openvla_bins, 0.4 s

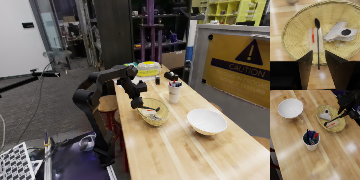R 34 84 817, 49 73 48, 13 48 -87, 27. Camera 536, -5 -88 -46

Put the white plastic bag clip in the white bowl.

139 125 96 161 163 177 82
